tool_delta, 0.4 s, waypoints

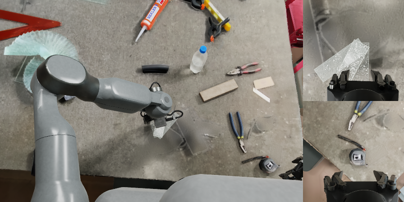R 527 945 40, 0 100 0, 76 0 65, 80. L 15 1065 259, 0 100 0, -97 0 -25, 56. Camera 1087, 0 95 32, 100 0 0

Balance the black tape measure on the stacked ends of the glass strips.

R500500500500500500499 L498510450500500500501
